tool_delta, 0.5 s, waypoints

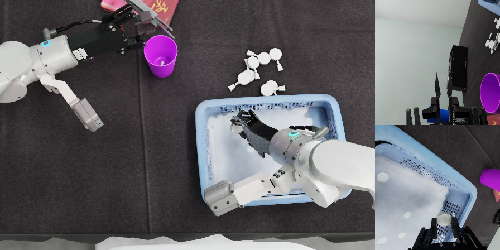R 116 780 197, -33 83 44, -53 -55 64, 25. L -56 696 363, 93 -7 35, 12 99 -12, 27. Camera 846, 2 97 25, 100 -2 0

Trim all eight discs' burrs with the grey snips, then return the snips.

R505475507518498501515 L500500500500500500498
